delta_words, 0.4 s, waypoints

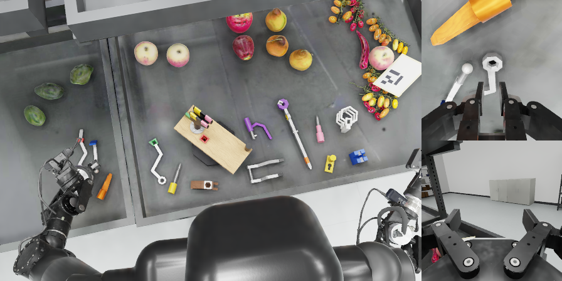R 631 988 206, 60 -10 79, 80 8 -60, 87. L -422 1269 192, -21 94 27, -78 0 -62, 22. Camera 1314, 0 97 23, 100 0 0

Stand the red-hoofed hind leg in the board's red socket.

R right 0 tipaway 0 L left 7 down 24 away 7 tipaway 0 close 1
